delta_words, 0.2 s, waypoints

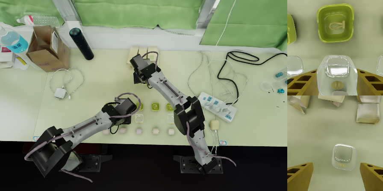R -2 828 386, -4 93 36, 100 1 7, 68. L -127 866 167, 0 98 19, 100 0 -3, 46. Camera 903, -1 95 32, 100 1 0

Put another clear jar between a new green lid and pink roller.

R right 13 down 7 away 7 tipaway 1 cw 3 tipright 1 close 1 L right 3 down 4 near 2 ccw 1 close 11
